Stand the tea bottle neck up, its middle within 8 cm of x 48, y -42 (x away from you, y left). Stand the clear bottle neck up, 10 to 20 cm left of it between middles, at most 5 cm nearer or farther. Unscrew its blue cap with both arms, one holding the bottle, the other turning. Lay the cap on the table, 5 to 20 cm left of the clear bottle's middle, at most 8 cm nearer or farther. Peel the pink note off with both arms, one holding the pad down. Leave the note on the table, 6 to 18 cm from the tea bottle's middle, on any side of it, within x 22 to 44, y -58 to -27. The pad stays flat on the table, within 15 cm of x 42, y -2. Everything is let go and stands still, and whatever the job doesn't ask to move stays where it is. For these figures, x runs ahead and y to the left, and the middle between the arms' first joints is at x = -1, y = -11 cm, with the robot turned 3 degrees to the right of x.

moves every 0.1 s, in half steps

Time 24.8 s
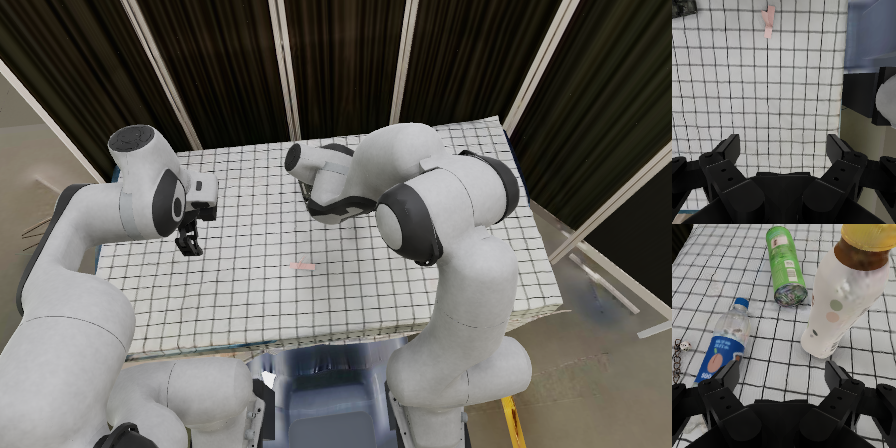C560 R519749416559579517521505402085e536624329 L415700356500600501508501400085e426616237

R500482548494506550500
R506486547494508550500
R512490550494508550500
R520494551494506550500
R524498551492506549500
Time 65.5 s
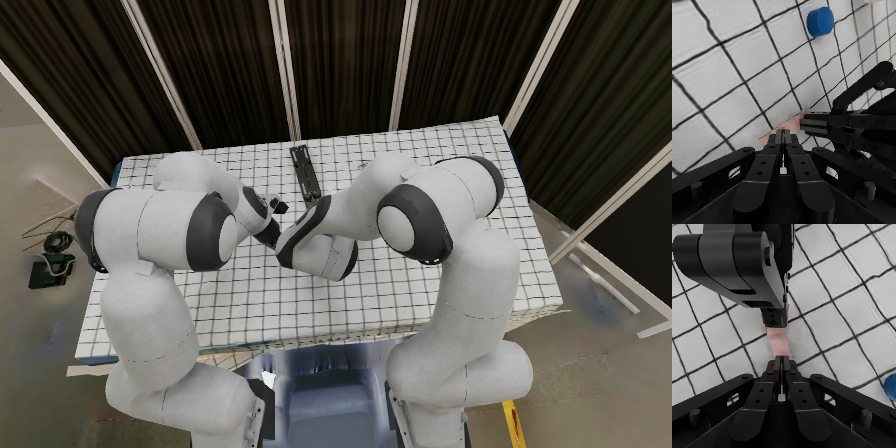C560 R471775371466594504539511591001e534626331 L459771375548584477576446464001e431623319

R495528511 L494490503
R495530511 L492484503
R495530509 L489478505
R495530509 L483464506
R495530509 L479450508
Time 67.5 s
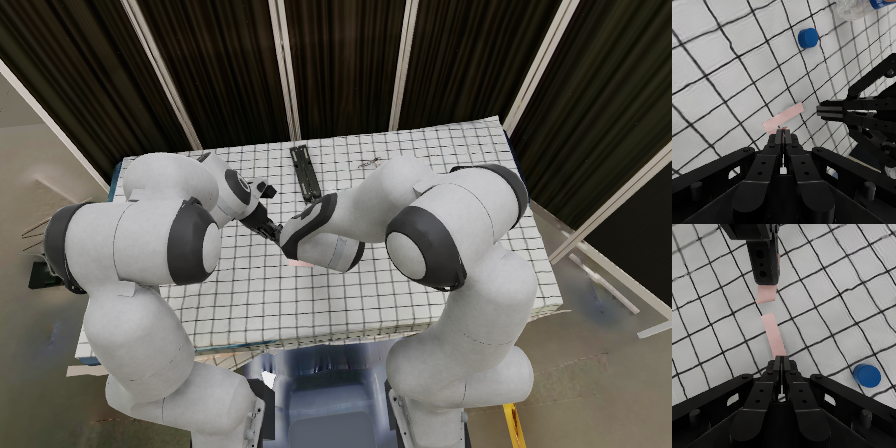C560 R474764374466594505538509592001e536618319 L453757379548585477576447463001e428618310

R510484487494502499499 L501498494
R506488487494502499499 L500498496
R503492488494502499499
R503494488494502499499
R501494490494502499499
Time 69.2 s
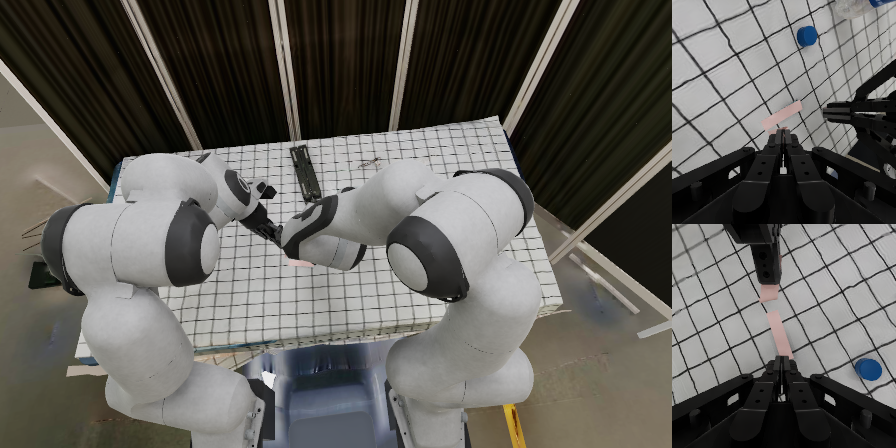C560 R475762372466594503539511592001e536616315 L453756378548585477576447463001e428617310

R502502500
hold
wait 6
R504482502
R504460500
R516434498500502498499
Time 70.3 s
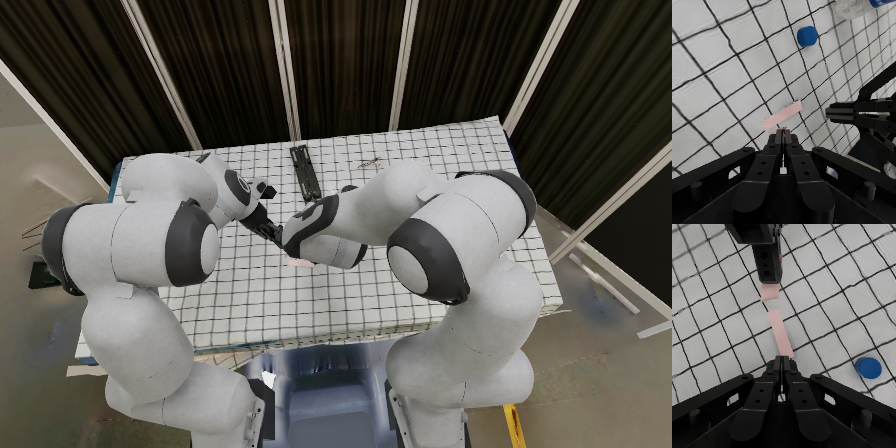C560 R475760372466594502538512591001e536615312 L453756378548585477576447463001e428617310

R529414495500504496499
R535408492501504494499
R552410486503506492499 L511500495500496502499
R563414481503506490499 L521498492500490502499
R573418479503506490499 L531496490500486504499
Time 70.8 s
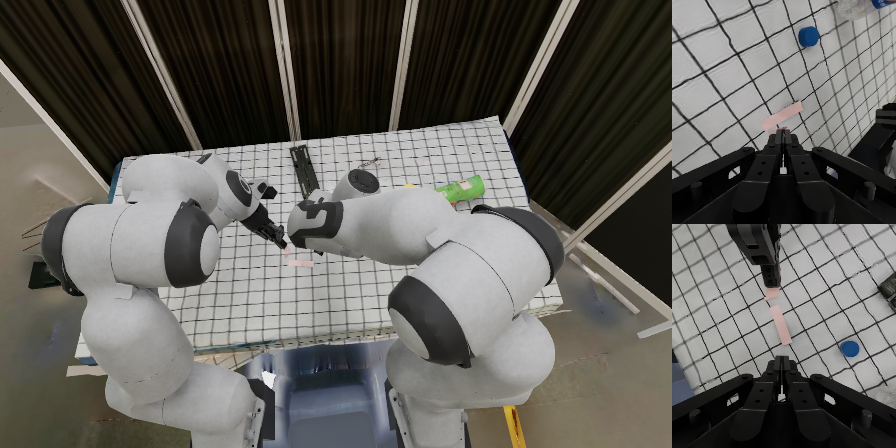C560 R482745371469595501541513590001e535610292 L454756378547585478578448465001e428617309

R558440483503504492499 L529494491500488502499
R560440485503504492499 L542490489500484502499
R562440483501506490499 L552490488500480504499
R568434484501506490499 L562488485501474506499
R576432485501506490499 L579486479501468508499
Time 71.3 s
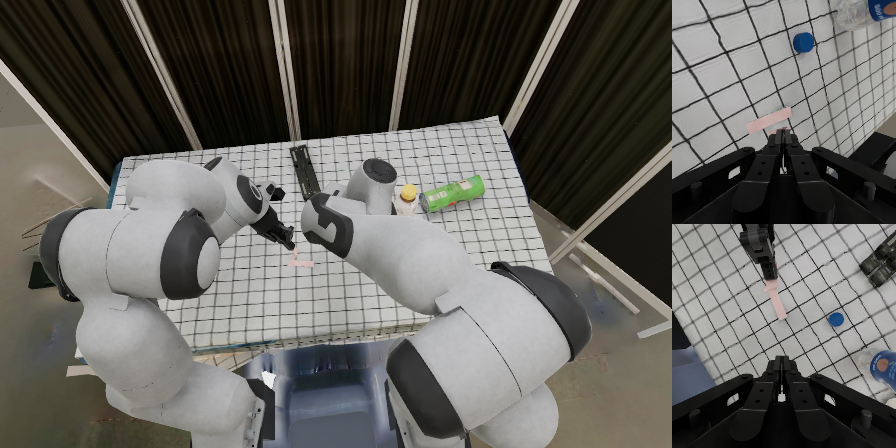C560 R494735368474596501545511589001e534610273 L461755376545587482583451474001e429615305

R580432486503506490499 L588484474501464508499
R558450489503504494499 L567486476499472506499
R558456491503504494514 L570484474499470506499
R561460491503504494500 L571484476499466508499
R573462493501504492505 L584484476499460510499
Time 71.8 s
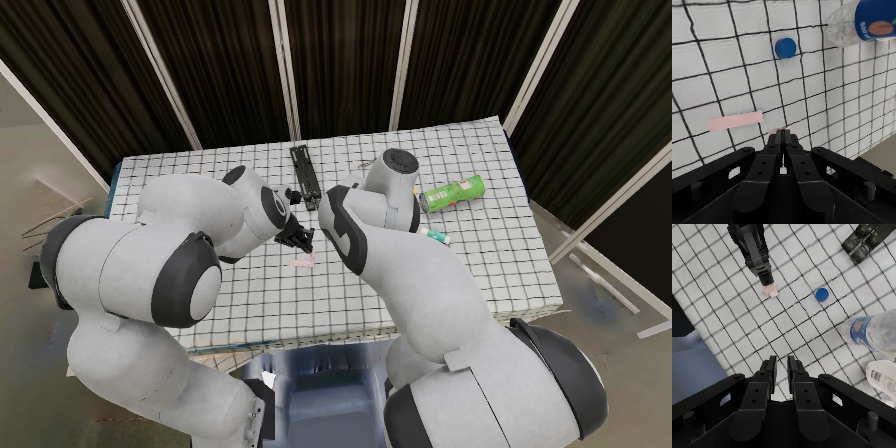C560 R506726366479598501548509587014e534613259 L474753372542590491590457491001e432613298

R581462496501504494500 L594484471499460510499
R585466498501504494500 L598486472499460510499
R587472500503504494505 L598490476499458510499
R586478502503502494512 L595496481499458510499
R586484504502500496510 L594500485499460510499
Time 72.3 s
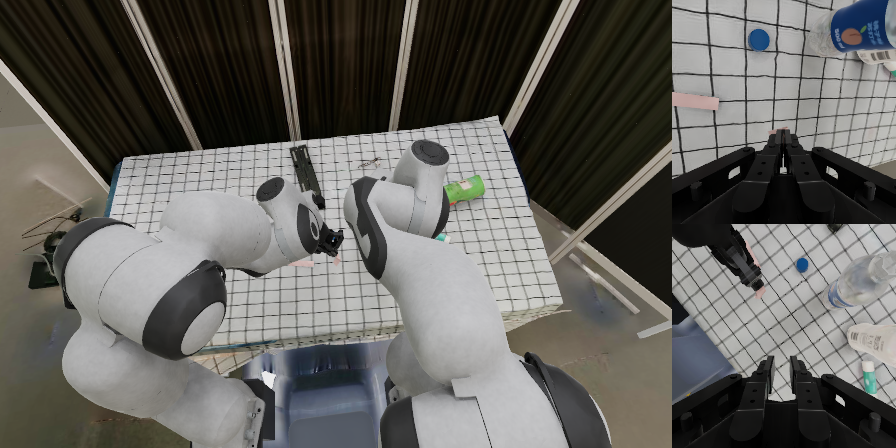C560 R523721366484599501554508584019e533615253 L492750368536593501592464514001e436612294

R588490505502498496510 L594506491497462510499
R588492507502496496506 L595514495497464512499
R588494509502496496510 L596522506497466512499
R587494511500496496507 L601528512497466512499
R587494511500496498511 L605534519497466510499
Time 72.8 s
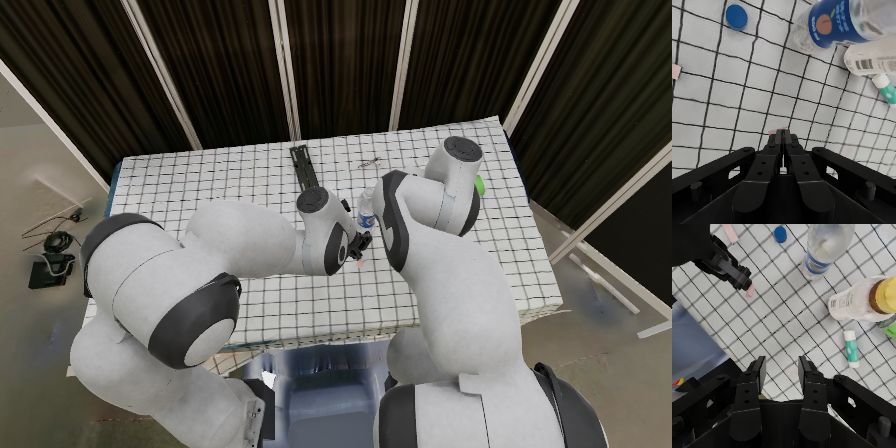C560 R541719366489599501557505582035e532615254 L508749366529595508589470533001e442613294

R587494513500496498507 L604538525497468510499
R585494514500496498510e496490534 L601542528497468510499
R584496518500496498506e499486540 L601542532497468510499
R584496520500496498513 L599550532497468510499
R586496524500494498507 L597558532497470512499
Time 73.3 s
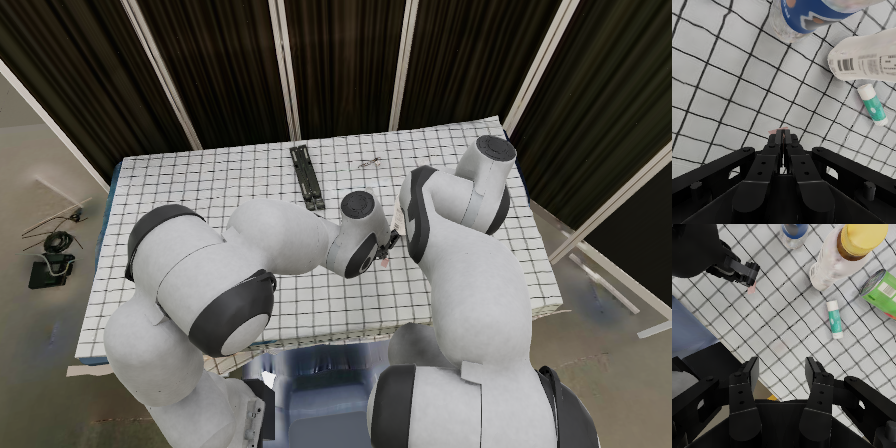C560 R558718365493600501560503580050e530614256 L526752367523597512583474550001e452618299

R587496527500494500513 L579578528497476512499
R589496529500494500506 L563596526497480510499
R591498531500496500511 L539598525497488510499
R593500531500496498506 L521594525499492508499
R593500533500496498513 L513568526502496504499
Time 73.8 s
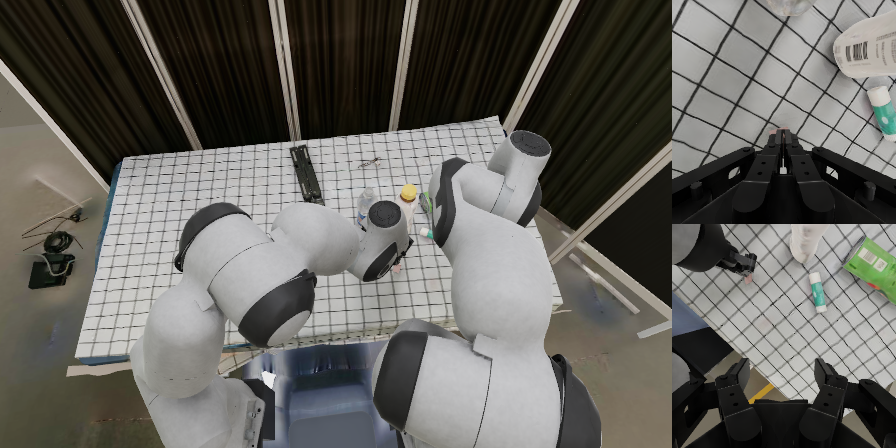C560 R575717365496600500562503579066e532612262 L534765368518598512578479558001e464626304

R594502536500496498508 L509544523
R594500538502494498513 L510526519502498502540
R596500540502494496506 L508516517502498502540
R594484540502494496510 L508514517502498502540
R590468539502494496505e545488546 L506516515502498502538
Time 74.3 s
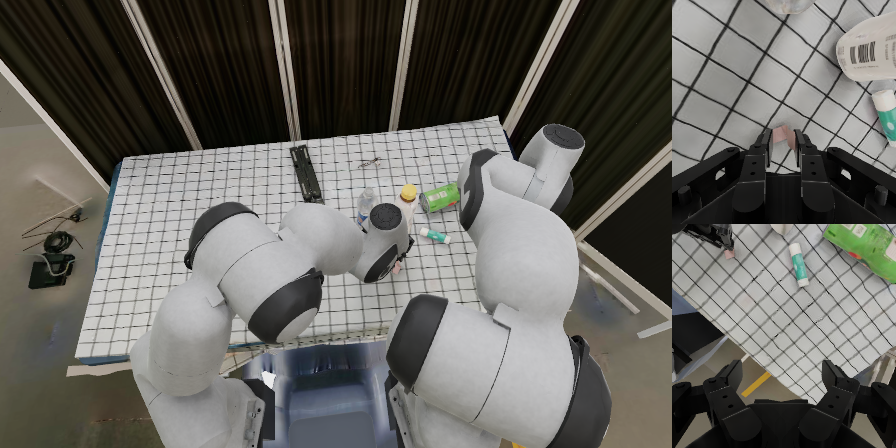C560 R592715366500600498564502577082e535610269 L535767369518598512578479558026e466628305

R566446538504494498506e535492526 L506516513500498502529
R542430533502494500500 L505516513500498502520
R516446530502492502500 L503500512500498502511
R503466529502490502500 L501486510
R495486526502490504500 L497456506
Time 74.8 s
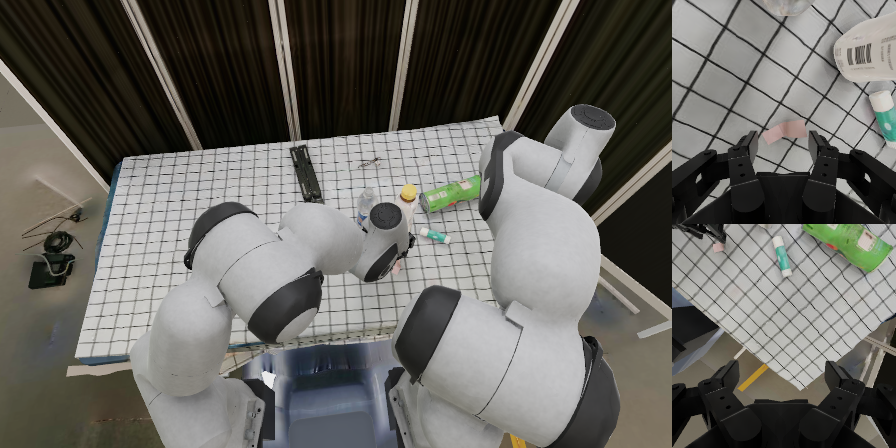C560 R600706368502600499565500576085e537610270 L535766370518598513578478559051e465628305

R493498521502490504500 L492430501
R494500519502490504500 L490436497
R495500522502490502500 L483434488498500504518
R495500522502490502500 L478442481497500506518
R495500522502490502500 L474450479497500506516
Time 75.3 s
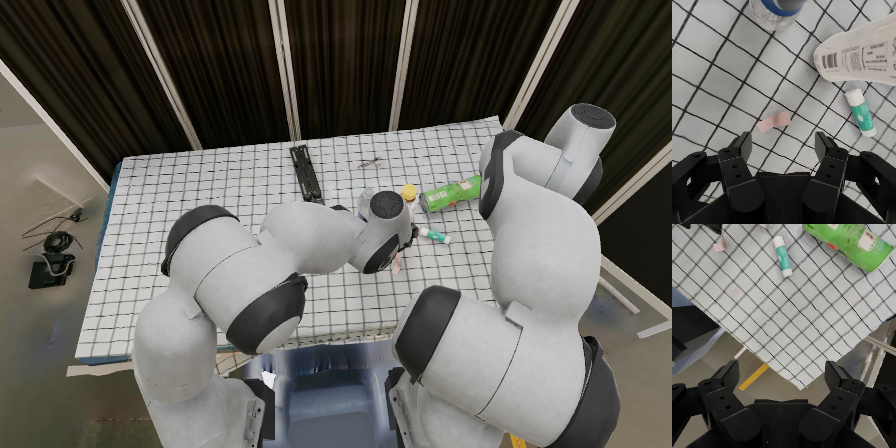C560 R600706368501600498565500576085e537610270 L535754370519597513578477558066e460623300

R493500521502490504500 L474456479497498506507
R493500521502490504500 L478468481
R495500522502492504500 L478476483497498506516
R498502518502492504500 L480482485497500506516
R498502518502494504500 L482484486498500504513
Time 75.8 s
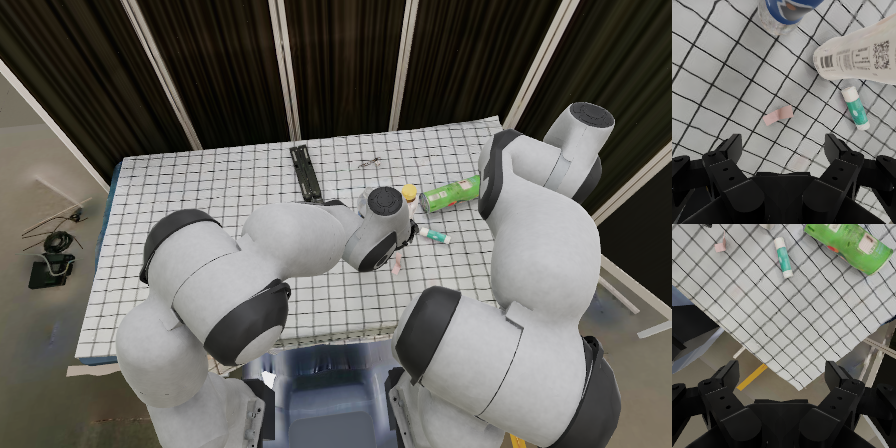C560 R599705368502600499564500577085e537610270 L533748368518597514578477558083e455619296

R498502518502494504500 L481486488
R498502518502494504500 L481486488
R498504518502494504500 L481486488497498506500
R498504518502494504500 L483488488497498506500
R498504518502494504500 L487492488497498506500
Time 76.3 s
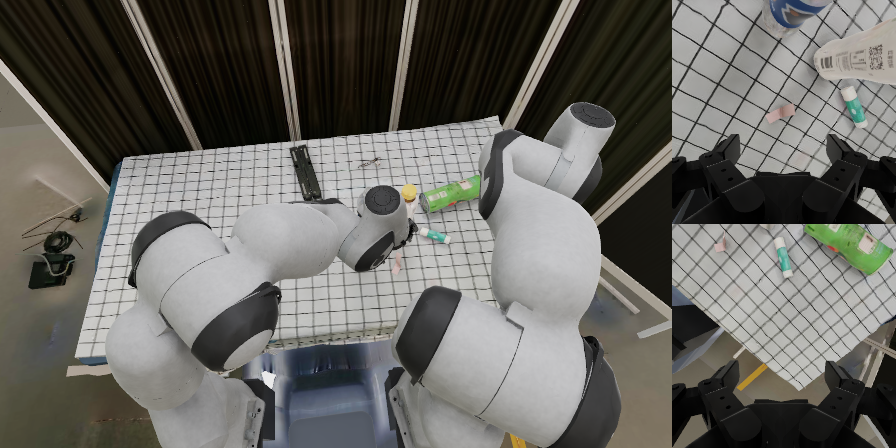C560 R599705368502600499564500577085e537610270 L532745367519597514578477558085e453617295

R496502518502494504500 L489498491
R496502518502494504500 L491502493
R496502518502494504500 L491504495
R498502516 L491504495
R498502514 L490504497
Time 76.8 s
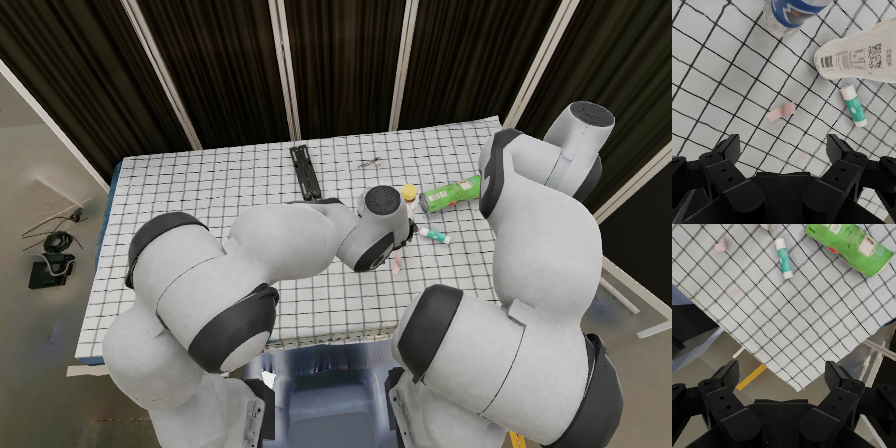C560 R599705369501600499563500578085e538610271 L532744366518597514578477559085e452617294

R498502514 L490504497
R497502512 L492502497
R497502512 L494502497
R497502512 L496502498
R497502512 L496502498
R497502512 L496502498
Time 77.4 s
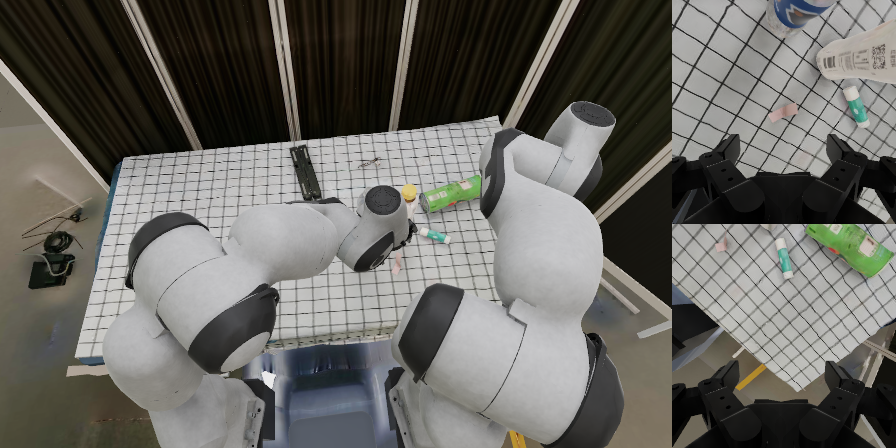C560 R600705369501600499562500578085e538610271 L531744366518597514578478559085e452617294

R497500512 L496502498
R497500512 L494502497
R497500510
R495500505
R495500505
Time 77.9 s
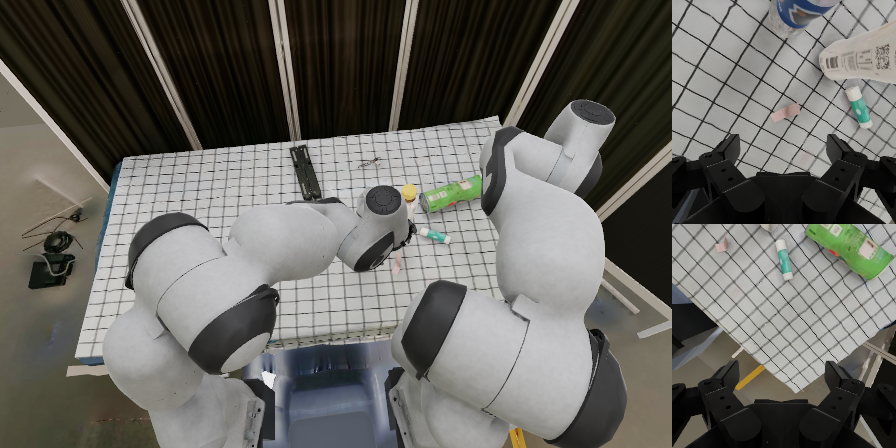C560 R600706370501600498561501579085e539609272 L531745366517598513578479559085e452617294

R496500503
R496500503
R496500503
R496500503
R496500503
R496500503
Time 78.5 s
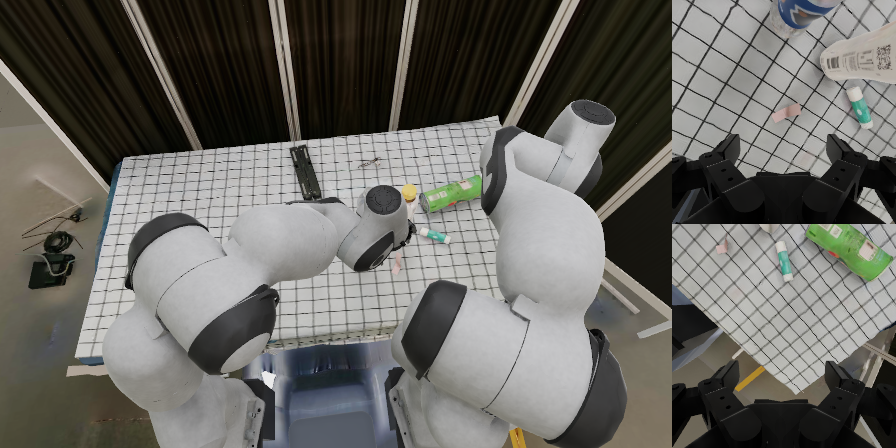C560 R599706370500600499561501579085e539609272 L531745366516598513578479559085e452617294

hold
hold
hold
hold
hold
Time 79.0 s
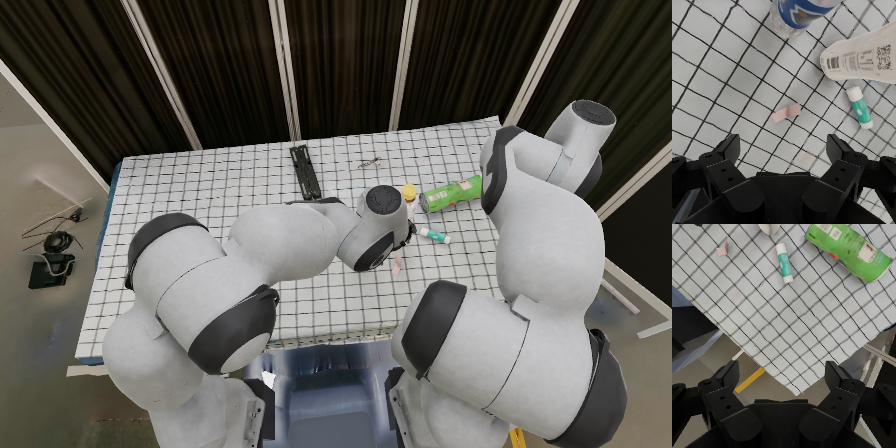C560 R599706370499600499561501579085e539609272 L531745366516598513578479559085e452617294

hold
hold
hold
hold
hold
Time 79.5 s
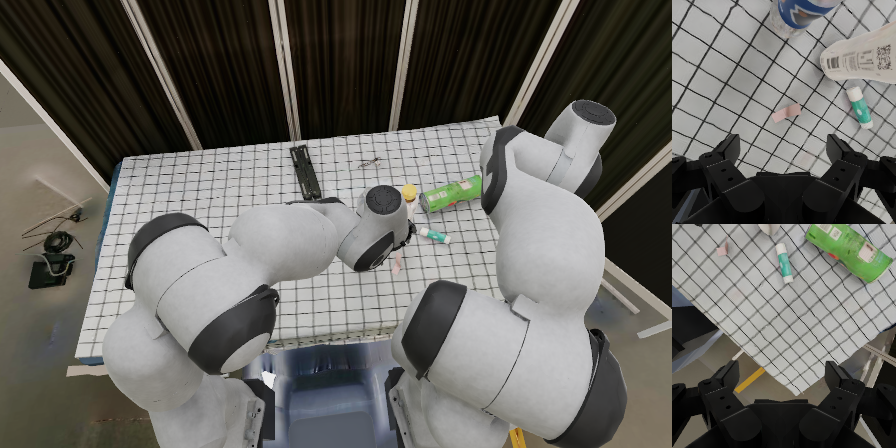C560 R599706370499600499561501579085e539609272 L531745366516598513578479559085e452617294

hold
hold
hold
hold
hold
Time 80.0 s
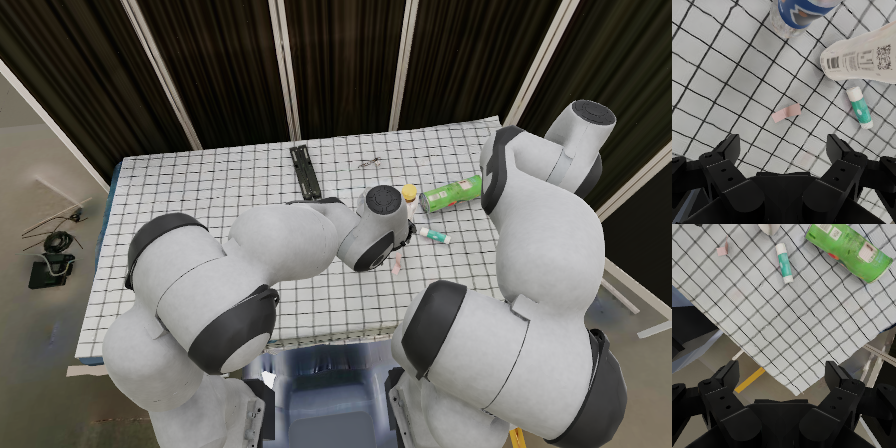C560 R599706370499600499561501579085e539609272 L531745366516598513578479559085e452617294

done
